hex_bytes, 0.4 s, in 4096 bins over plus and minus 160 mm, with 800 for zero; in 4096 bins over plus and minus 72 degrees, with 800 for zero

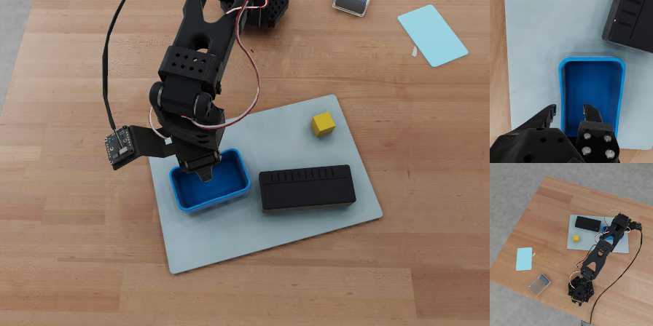R -58 430 145, -1 100 -2, 34 -2 -94, 27. Camera 469, -1 94 33, 100 1 0

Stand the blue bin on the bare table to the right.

7E281883D7F77FA7F5FFF
